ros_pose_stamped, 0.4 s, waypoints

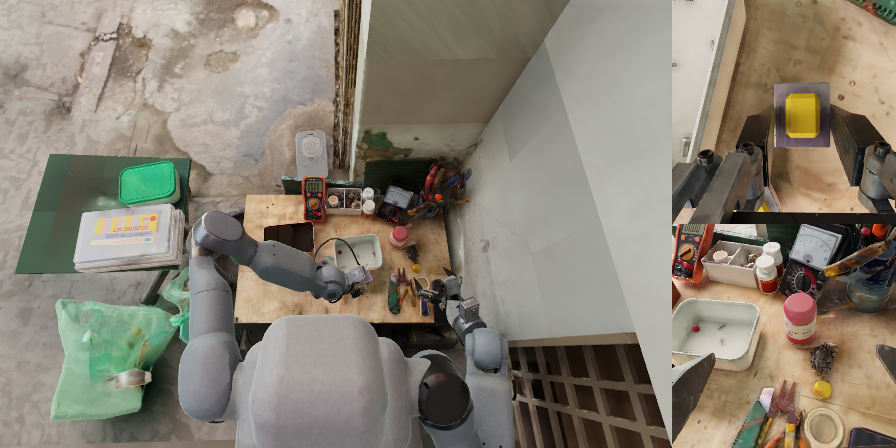R 295 -320 260, 78 25 -58, 29 -96 -2, 101. L 295 -121 64, 13 -38 -92, -94 -34 0, 34. Camera 60 -19 1337, 35 -1 -94, -2 -100 0
right_pose: {position: {x: 0.2947, y: -0.3195, z: 0.2595}, orientation: {x: -0.880, y: -0.127, z: -0.452, w: 0.074}}
right_gripper: {position: 0.1014}
left_pose: {position: {x: 0.2950, y: -0.1212, z: 0.0641}, orientation: {x: 0.803, y: -0.560, z: 0.166, w: 0.118}}
left_gripper: {position: 0.0339}

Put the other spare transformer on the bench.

left_pose: {position: {x: 0.2913, y: -0.1223, z: 0.0404}, orientation: {x: 0.803, y: -0.559, z: 0.169, w: 0.119}}
left_gripper: {position: 0.0000}
